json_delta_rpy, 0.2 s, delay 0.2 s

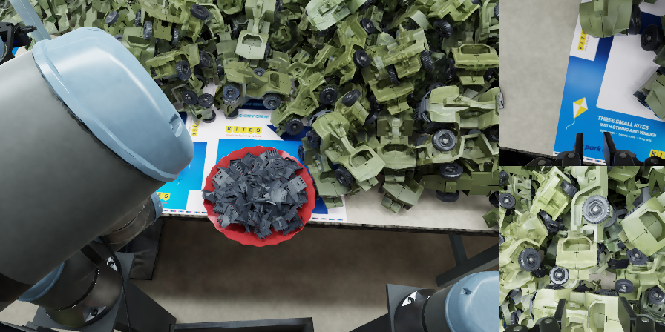R 377 -408 404, 46 -1 -89, 1 -100 1, 52. L 293 483 173, 2 -7 -100, 30 -95 7, 22. Camera -118 -10 731, 53 7 -85, 12 -99 -1

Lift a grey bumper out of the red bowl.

{"right": {"grip": 0.60}, "left": {"position": {"x": -2.3, "y": -51.3, "z": -6.2}, "rotation": {"roll": -2.4, "pitch": 0.0, "yaw": -4.2}}}
